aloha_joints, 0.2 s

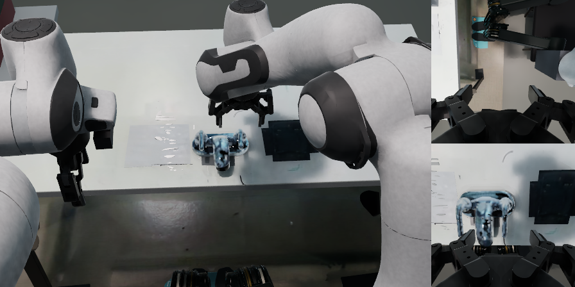R joints 17 26 0 -108 0 135 -26, 608 -64 123, 0 1 -100, -4 -100 -1, 85. L joints 0 -42 1 -155 -1 113 45, 327 248 301, 0 -2 -100, -100 -2 0, 85. Camera -266 55 1066, 65 -5 -76, -7 -100 0
[-0.006, -0.724, 0.010, -2.700, -0.015, 1.979, 0.777, 1.00, 0.290, 0.460, 0.001, -1.885, 0.007, 2.349, -0.460, 1.00]

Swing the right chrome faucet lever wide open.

[-0.006, -0.724, 0.010, -2.700, -0.015, 1.979, 0.777, 1.00, 0.292, 0.466, -0.003, -1.898, 0.002, 2.360, -0.458, 0.53]
